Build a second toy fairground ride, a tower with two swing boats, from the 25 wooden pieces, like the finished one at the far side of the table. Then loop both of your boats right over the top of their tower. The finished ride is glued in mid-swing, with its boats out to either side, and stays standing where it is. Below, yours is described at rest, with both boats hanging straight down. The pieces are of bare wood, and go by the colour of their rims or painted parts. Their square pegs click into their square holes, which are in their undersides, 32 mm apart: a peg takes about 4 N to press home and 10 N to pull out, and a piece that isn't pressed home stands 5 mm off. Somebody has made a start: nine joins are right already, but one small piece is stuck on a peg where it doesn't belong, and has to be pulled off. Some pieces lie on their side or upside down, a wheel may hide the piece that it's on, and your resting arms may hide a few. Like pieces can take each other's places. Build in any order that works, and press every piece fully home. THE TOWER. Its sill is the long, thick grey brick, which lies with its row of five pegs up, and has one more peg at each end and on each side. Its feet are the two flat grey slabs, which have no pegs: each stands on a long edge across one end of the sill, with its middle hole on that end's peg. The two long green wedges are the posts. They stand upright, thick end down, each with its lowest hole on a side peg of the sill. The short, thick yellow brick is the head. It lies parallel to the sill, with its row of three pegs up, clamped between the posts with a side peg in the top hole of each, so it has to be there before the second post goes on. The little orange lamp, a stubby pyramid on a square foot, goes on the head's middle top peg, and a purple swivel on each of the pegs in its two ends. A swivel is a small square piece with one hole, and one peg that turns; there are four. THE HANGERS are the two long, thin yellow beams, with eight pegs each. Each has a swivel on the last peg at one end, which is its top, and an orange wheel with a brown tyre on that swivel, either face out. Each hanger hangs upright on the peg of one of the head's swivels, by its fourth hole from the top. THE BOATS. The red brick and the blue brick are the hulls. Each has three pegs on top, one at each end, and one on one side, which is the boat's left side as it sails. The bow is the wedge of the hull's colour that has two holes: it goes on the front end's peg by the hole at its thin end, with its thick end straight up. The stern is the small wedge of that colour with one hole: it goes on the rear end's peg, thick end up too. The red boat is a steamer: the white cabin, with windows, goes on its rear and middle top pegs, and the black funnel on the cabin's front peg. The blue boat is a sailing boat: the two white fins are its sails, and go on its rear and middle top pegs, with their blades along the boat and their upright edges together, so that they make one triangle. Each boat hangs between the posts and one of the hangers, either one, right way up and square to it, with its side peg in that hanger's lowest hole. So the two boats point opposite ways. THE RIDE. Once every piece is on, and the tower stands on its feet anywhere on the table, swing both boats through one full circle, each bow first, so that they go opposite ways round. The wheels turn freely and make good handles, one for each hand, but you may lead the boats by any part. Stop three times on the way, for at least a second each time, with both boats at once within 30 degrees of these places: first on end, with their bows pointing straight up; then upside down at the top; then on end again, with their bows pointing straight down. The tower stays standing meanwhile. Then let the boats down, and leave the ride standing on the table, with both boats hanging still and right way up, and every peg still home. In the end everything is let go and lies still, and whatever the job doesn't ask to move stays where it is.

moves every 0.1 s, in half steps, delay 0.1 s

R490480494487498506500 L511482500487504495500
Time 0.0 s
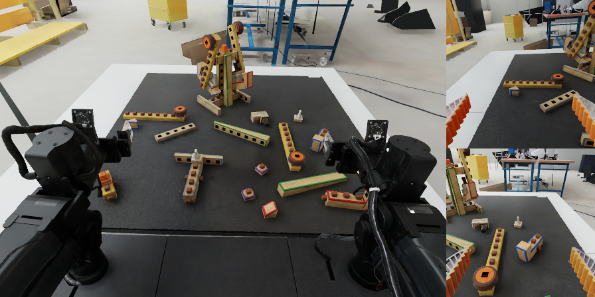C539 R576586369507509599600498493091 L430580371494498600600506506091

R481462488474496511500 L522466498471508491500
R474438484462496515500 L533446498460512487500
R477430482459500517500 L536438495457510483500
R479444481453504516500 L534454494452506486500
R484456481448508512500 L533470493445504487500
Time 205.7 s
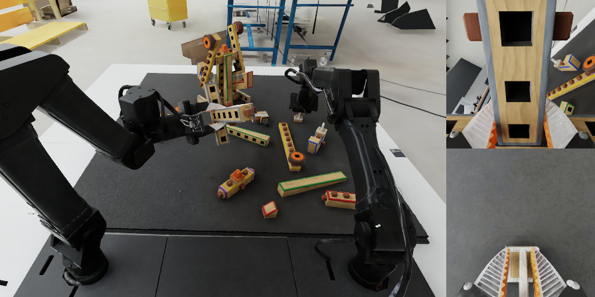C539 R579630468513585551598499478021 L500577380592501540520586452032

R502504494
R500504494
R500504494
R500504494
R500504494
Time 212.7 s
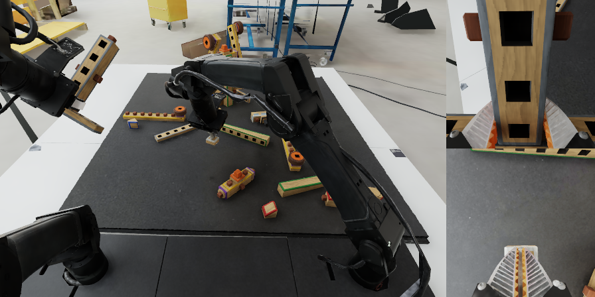C539 R493613406520592534589498454005 L424559362500570572587535466032

R487480433519516490496 L500494496
R493470452519512495496 L500496496
R490472447521512495496
R493474446521514495496
R489476444525514497496
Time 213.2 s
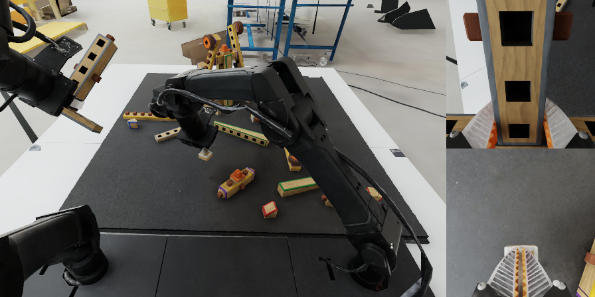C539 R488618394525591533587494450005 L423558361500570572588535466032

R491474456525512497496
R497482469522508498496
R502484488523508500496
R507488494522508500496
R506484500521508502496
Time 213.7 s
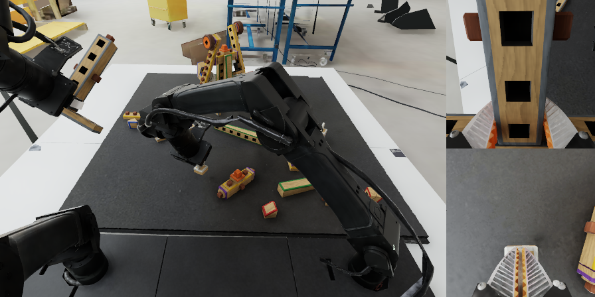C539 R485623384529589535585493448005 L423558361500570571588534466032

R503480503521506502496
R503482499519504501496
R503482497519502501496
R503484497518502498496
R504482500518504498496
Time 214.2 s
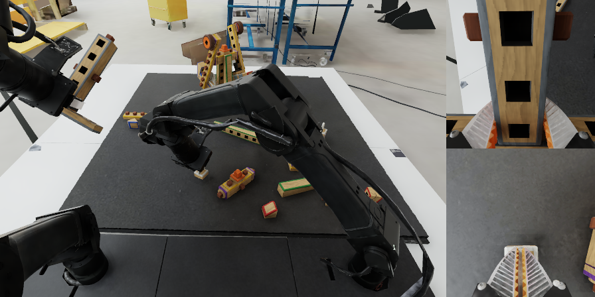C539 R485626383529588536584494446005 L423558361500570571588534467032

R502478501517504500496
R506478502518502498496
R507478503516502498496
R509476504514502497496
R509474504514502497496
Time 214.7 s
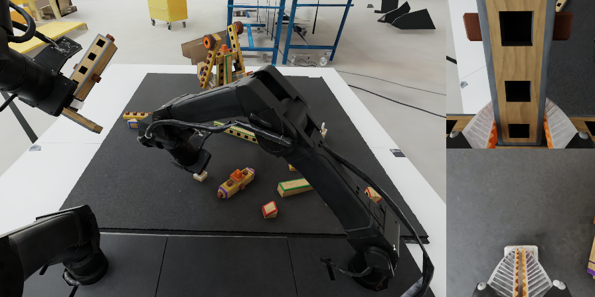C539 R485627382529588537584496445005 L423558361500570571588534467032

R509474504514502497496
R509474504514502497496
R509474504514502497496
R509474504514502497496
R507474503514502497496
R502474505511500500496
R500476506508500501496
